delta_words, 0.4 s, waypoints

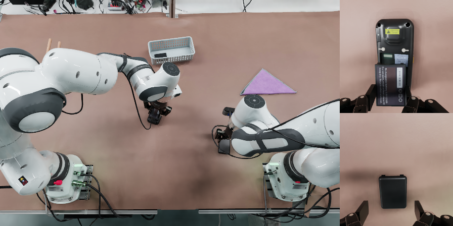R 278 981 215, -2 98 -21, 99 -1 -14, 76. L -81 976 364, -23 96 -16, 93 17 -33, 49. Camera 1036, 0 94 35, 100 0 0

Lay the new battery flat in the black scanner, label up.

R left 2 down 1 near 3 tipaway 0 close 1 L left 2 up 2 tipaway 0 close 40
